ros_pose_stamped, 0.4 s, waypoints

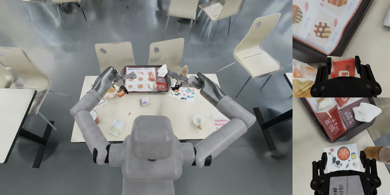R 548 -183 178, 48 35 -81, 84 -43 32, 69. L 545 197 68, 14 -23 -96, -85 -52 0, 48. Camera -111 24 1198, 46 1 -89, 2 -100 1
right_pose: {position: {x: 0.5483, y: -0.1830, z: 0.1777}, orientation: {x: -0.787, y: -0.533, z: -0.312, w: 0.008}}
right_gripper: {position: 0.0692}
left_pose: {position: {x: 0.5454, y: 0.1966, z: 0.0683}, orientation: {x: 0.864, y: -0.485, z: 0.119, w: 0.064}}
left_gripper: {position: 0.0484}

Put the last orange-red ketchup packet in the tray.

right_pose: {position: {x: 0.5483, y: -0.1830, z: 0.1775}, orientation: {x: -0.786, y: -0.533, z: -0.312, w: 0.008}}
right_gripper: {position: 0.0693}
left_pose: {position: {x: 0.6046, y: 0.1699, z: 0.0757}, orientation: {x: 0.898, y: -0.402, z: 0.167, w: 0.070}}
left_gripper: {position: 0.0055}
